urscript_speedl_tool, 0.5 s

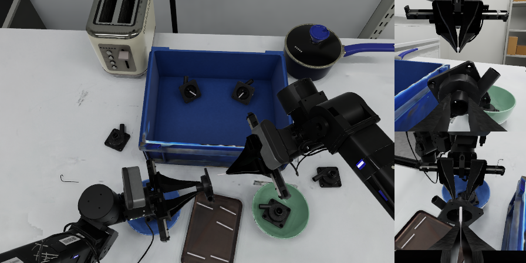R 68 577 201, -80 55 -24, -28 2 96, 1. L -8 622 178, 97 -5 24, 24 -3 -97, 16. Camera 776, 0 90 44, 100 0 0

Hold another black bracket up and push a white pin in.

speedl(in_tool([0.000, 0.000, 0.000, 0.00, 0.00, 0.00]), a=5) # right
rq_move(255) # right
speedl(in_tool([0.001, 0.001, 0.000, 0.00, 0.00, 0.00]), a=5) # left
rq_move(255) # left
